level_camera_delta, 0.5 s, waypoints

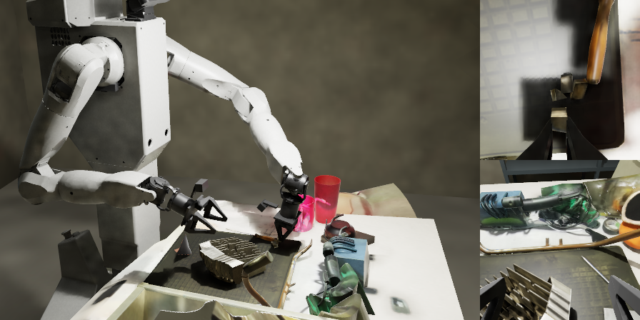R -65 732 1460, 88 36 -32, -34 -1 -94, 89. L 141 884 1666, -19 98 8, 40 0 92, 11. Camera 931, 0 34 94, 100 0 0

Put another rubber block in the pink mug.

R501498501 L551404588501421481489
